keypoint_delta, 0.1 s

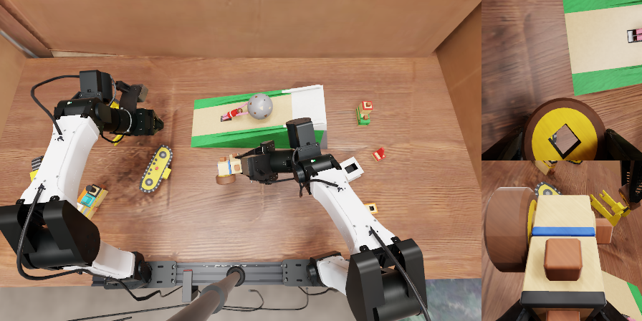R -1 680 225, -89 45 11, -13 -48 87, 31. L -250 690 345, 39 86 34, 92 -36 -16, 51. Camera 850, 0 95 33, 100 0 0

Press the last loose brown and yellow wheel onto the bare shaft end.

R500502488492478527498503469 L533474490481504497562477491
